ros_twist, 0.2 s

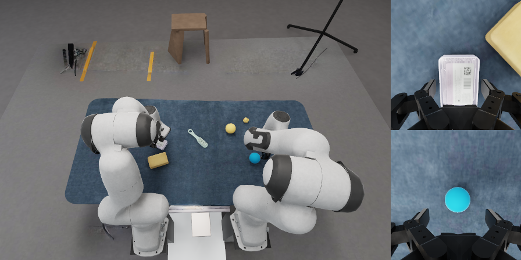R 322 -348 136, 1 0 -100, -100 -1 -1, 85. L 457 229 30, 1 0 -100, -87 50 0, 70. Camera -166 30 1181, 52 -2 -86, -4 -100 0

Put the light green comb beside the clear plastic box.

right_twist: {linear: {x: 0.000, y: 0.000, z: 0.000}, angular: {x: 0.00, y: 0.00, z: 0.00}}
right_gripper: {position: 0.085}
left_twist: {linear: {x: 0.006, y: -0.071, z: 0.125}, angular: {x: 0.01, y: 0.00, z: -0.08}}
left_gripper: {position: 0.082}
